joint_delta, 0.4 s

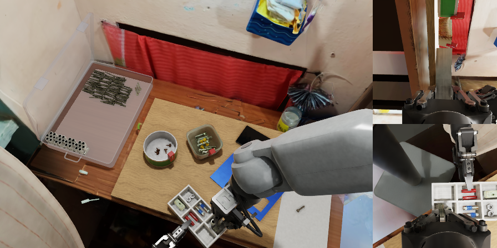R joints -93 -70 49 130 69 -6 -32, 270 -102 71, -10 18 -98, 89 45 0, 11. L joints 25 -28 70 -115 -128 -12 33, 299 -27 48, 49 -87 0, 1 0 100, 30. Camera 123 27 896, 49 -14 -86, -27 -96 0

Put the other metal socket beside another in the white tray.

R478498499499493498519489 L500500500500500500500470
